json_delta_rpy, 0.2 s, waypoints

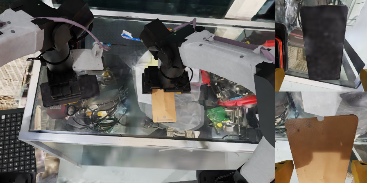R 261 -127 13, -3 -1 -100, 2 -100 1, 72. L 265 132 79, -2 0 -100, -97 -23 1, 93. Camera 2 1 707, 34 -7 -94, -2 -100 7

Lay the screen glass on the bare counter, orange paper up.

{"right": {"position": {"x": 3.5, "y": 3.0, "z": 10.7}, "rotation": {"roll": 0.8, "pitch": -0.9, "yaw": 0.0}, "grip": 0.84}, "left": {"position": {"x": -3.0, "y": 9.6, "z": -13.0}, "rotation": {"roll": -0.5, "pitch": -1.0, "yaw": 0.0}, "grip": 1.00}}
